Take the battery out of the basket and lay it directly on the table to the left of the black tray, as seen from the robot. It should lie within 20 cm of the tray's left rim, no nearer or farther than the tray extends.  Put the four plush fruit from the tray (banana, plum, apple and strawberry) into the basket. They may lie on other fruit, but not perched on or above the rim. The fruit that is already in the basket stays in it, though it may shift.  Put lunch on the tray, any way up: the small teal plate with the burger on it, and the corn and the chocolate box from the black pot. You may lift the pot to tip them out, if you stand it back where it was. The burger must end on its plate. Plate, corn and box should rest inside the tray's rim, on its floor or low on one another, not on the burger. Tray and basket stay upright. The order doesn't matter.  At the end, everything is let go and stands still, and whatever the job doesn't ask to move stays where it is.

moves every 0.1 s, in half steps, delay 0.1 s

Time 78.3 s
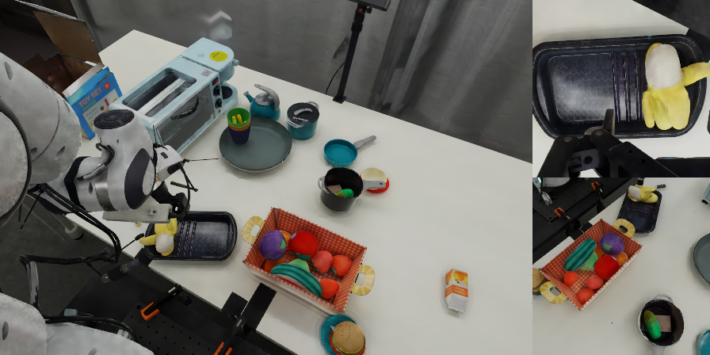C553 R429690356502600498400502506084e430539279

R474512527
R474512527
R474512527
R477512526
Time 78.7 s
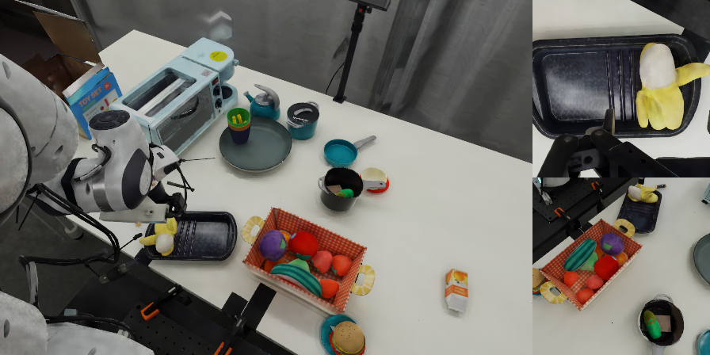C553 R428690356502600499400502505084e430539280

R479510527
R481510526
R481510526
R483510527
R483510527
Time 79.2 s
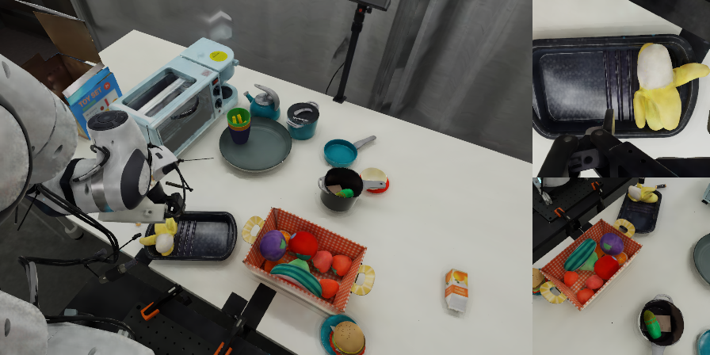C553 R427690357501600499400501504084e430539281

R486510522
R490508515
R495506509
hold
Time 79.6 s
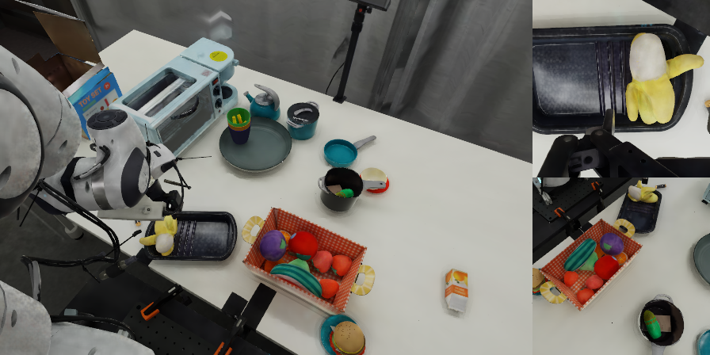C553 R425692360500600500400500504084e430540283

R504498500
R504496497
R504496497
R502496496
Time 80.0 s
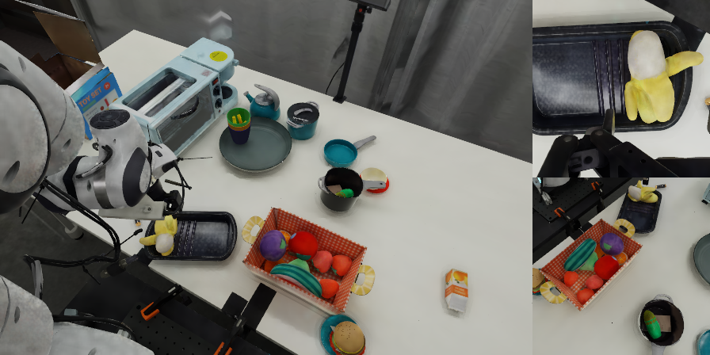C553 R425692360499600500400499505084e431540284

R502496496
R502496496
R502496496
R502496496
R502496496
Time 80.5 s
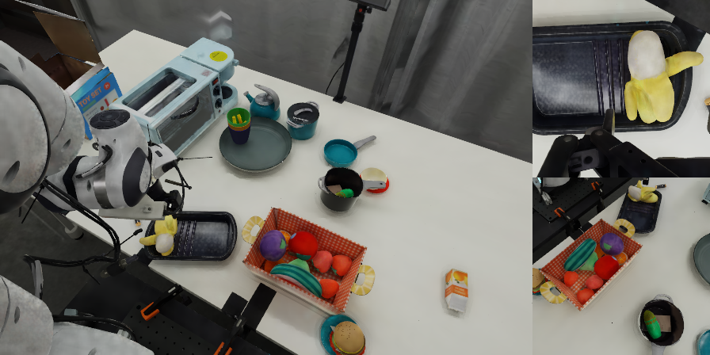C553 R425692360499600500400499505084e431540284

R502496496
R503496495
R503498495
R501500494
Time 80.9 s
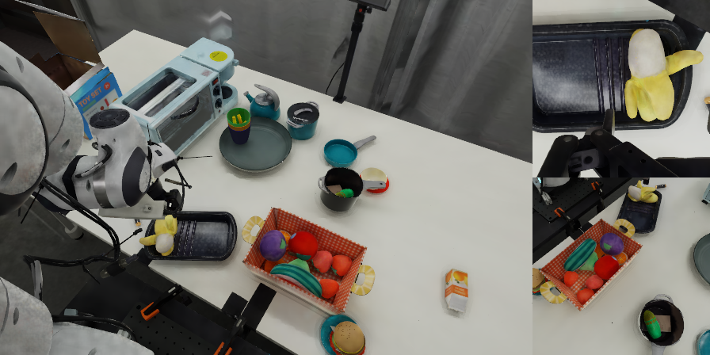C553 R425692360499600501400499505084e431540284

R500500496
hold
hold
hold
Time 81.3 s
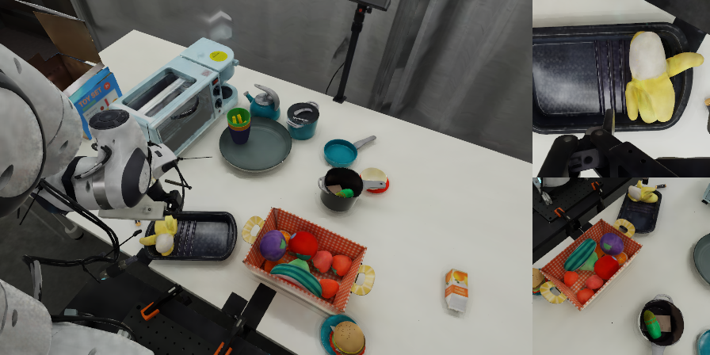C553 R425692360500600500400500505084e431540284

hold
R500530500498498499500
R501558498
R500580500498496499500
R501578503
R500578504
R502570510500500500500
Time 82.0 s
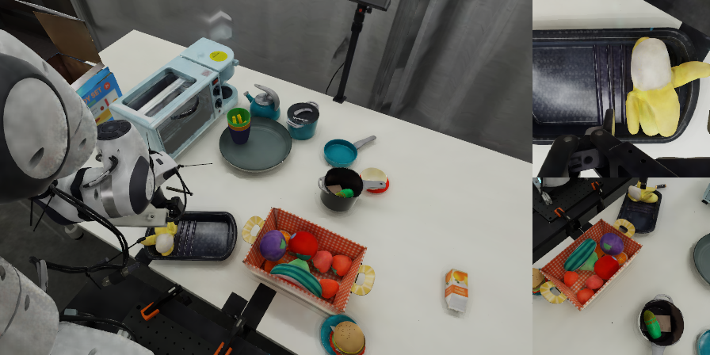C553 R425700358500600499400500502084e433542291

R500562513
R498556517
R495550518
R495544518500498500500
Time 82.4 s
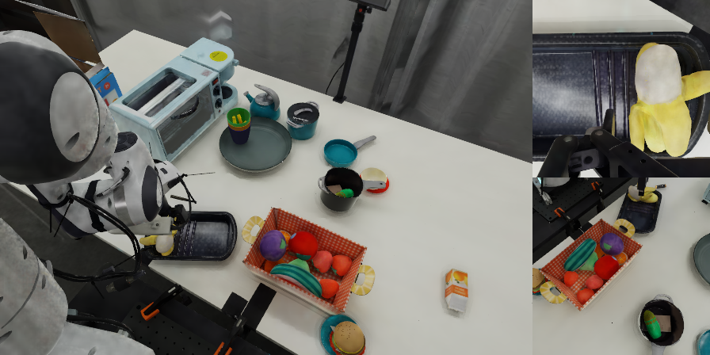C553 R426706357500600500400500502084e434545298

R496542516
R497540514
R497538514
R497536514
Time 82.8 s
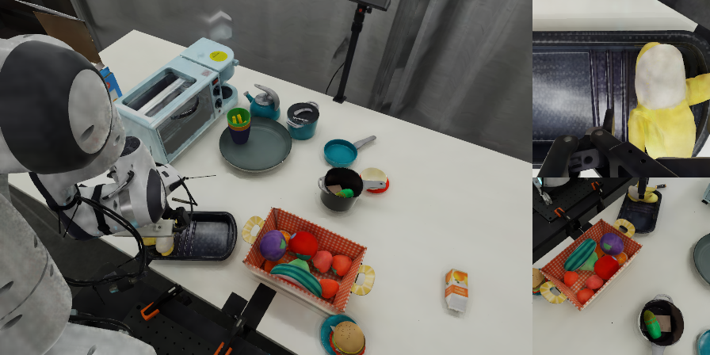C553 R425709358500600499400500501084e435547302

R497530514
R497524514
R498520512
R500518513
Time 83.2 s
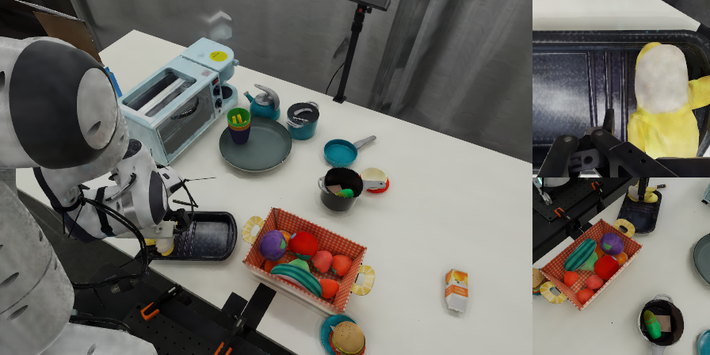C553 R425711358500600499400500501084e435548304

R500518513
R498518512
R497516510
R499512506
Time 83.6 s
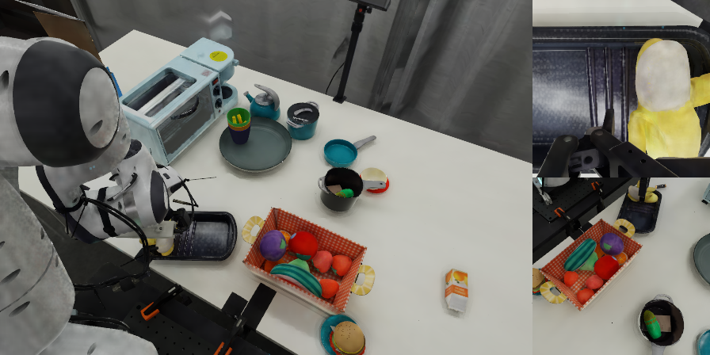C553 R425712359500600500400500501084e435549306

R500508504
hold
hold
R501496498
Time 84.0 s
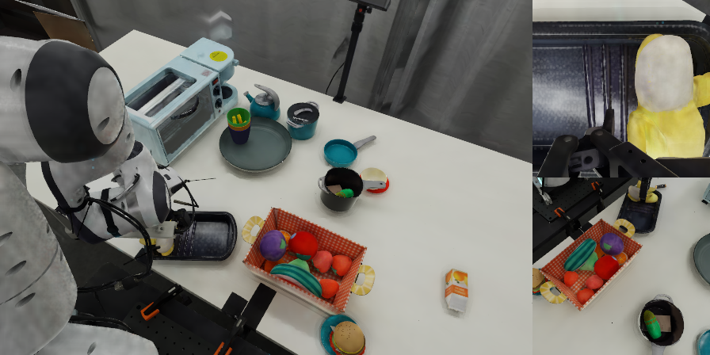C553 R425714360500600499400500501084e435550307

R499494497
R499494497
R499494497
R499494497
R499494497
R499494497
R499494497
R499496497
R500496496
R501498494
R501498494
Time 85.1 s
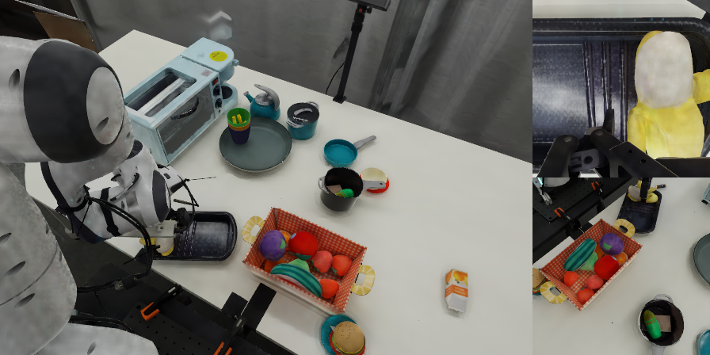C553 R425713360500600500400500501084e435550307

R500500496
hold
hold
hold
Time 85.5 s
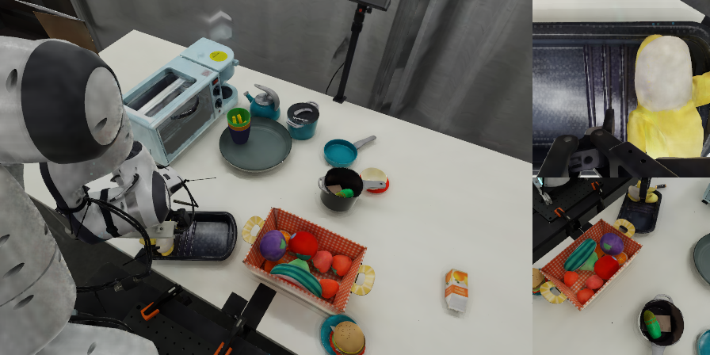C553 R425713359500600500400500501084e435550307

hold
R500500500500500500460
R500500500500500500460
R500500500500500500460
R500500500500500500460
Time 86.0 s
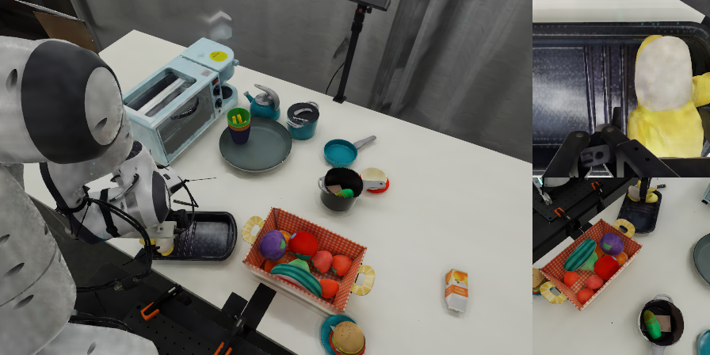C553 R425713359500600500400500501063e435550307

R500500500500500500460
R500500500500500500460
R500502500500500500460
R500502500500500500460
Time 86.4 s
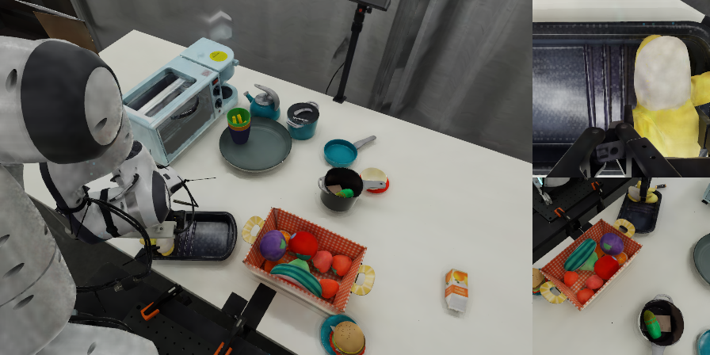C553 R425713359500600500400500501054e435550307

R500502500500500500460
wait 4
R500454500
R500408500
R508364498
